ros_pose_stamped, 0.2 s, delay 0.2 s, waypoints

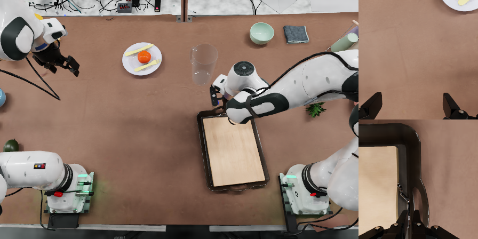R 336 -197 55, 0 1 -100, 99 13 0, 12. L 379 471 317, 0 0 -100, -16 -99 0, 89. Camera -89 14 1026, 36 2 -93, 0 -100 -2
right_pose: {position: {x: 0.3355, y: -0.1970, z: 0.0552}, orientation: {x: -0.660, y: -0.751, z: -0.004, w: 0.001}}
right_gripper: {position: 0.0120}
left_pose: {position: {x: 0.3792, y: 0.4710, z: 0.3172}, orientation: {x: -0.997, y: 0.082, z: 0.000, w: 0.000}}
left_gripper: {position: 0.0886}

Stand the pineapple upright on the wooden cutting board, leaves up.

right_pose: {position: {x: 0.3303, y: -0.2497, z: 0.1545}, orientation: {x: -0.707, y: -0.707, z: -0.003, w: -0.006}}
right_gripper: {position: 0.0654}
left_pose: {position: {x: 0.3787, y: 0.4708, z: 0.3171}, orientation: {x: -0.997, y: 0.083, z: 0.001, w: -0.001}}
left_gripper: {position: 0.0891}
